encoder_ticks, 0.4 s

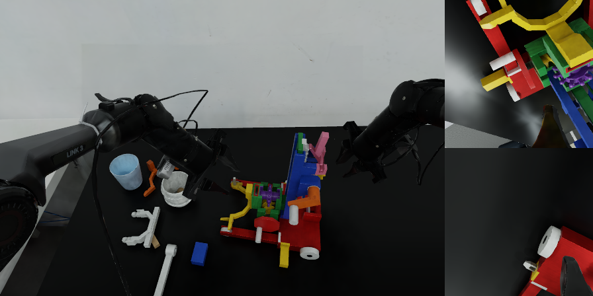R joints 2 114 -80 16 51 68, 418 -240 127, 16 23 -96, -95 -21 -21, 26. L joints -19 112 -80 -43 56 -55, 357 32 180, 3 -61 -79, 83 -43 36, 45. Camera 20 25 635, 68 3 -73, -1 -100 -4
2066,3340,1135,2226,2631,2825,26,1830,3317,1133,1563,2688,1421,45

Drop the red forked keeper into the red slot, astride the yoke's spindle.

1987,3404,1047,2193,2681,2631,26,1799,3261,1142,1722,2614,1390,46
